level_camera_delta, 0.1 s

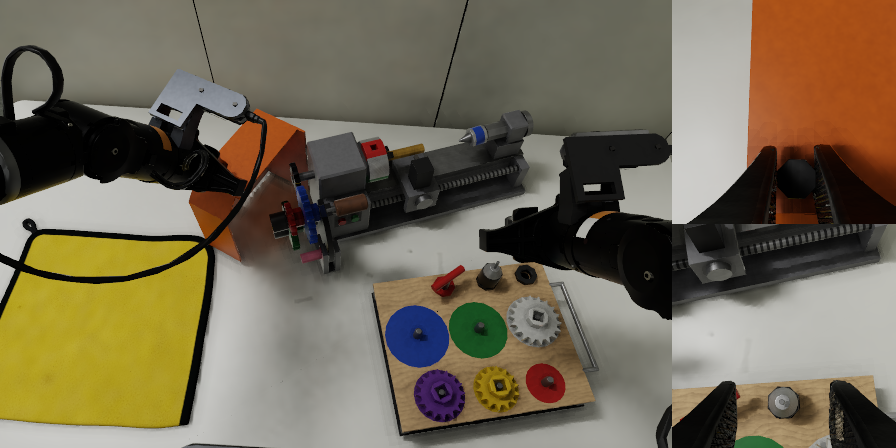R 217 493 288, -9 80 60, 100 5 9, 38. L -159 535 402, 27 82 51, 88 0 -47, 14. Camera 708, 0 86 51, 100 0 0

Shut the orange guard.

R497505495497500501501 L527502476500492499497
